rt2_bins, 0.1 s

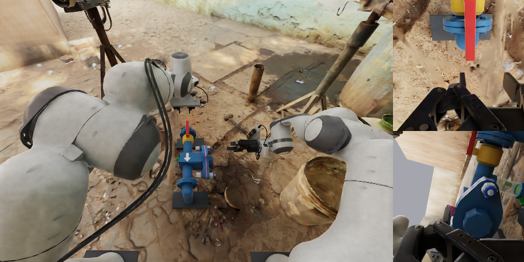R 553 -189 197, -4 100 3, 26 4 -96, 87. L 709 66 324, 13 2 -99, -2 100 2, 53. Camera 60 -12 919, 64 1 -76, 1 -100 -1

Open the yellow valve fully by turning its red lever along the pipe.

0 128 128 128 128 128 128 1 128 128 128 128 127 128 0
